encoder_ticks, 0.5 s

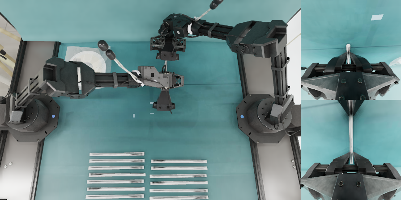R joints -40 38 -10 5 65 -129, 301 -84 13, -11 1 -99, 6 100 0, 7. L joints 10 48 -25 25 64 93, 177 -76 13, 39 -2 -92, 5 100 0, 7. Camera -156 -16 796, 29 1 -96, 1 -100 -1
1589,2485,1930,2108,2790,581,7,2159,2593,1761,2334,2771,3101,7

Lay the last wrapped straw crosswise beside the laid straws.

1590,2454,1913,2106,2836,588,5,2157,2564,1749,2326,2808,3120,5
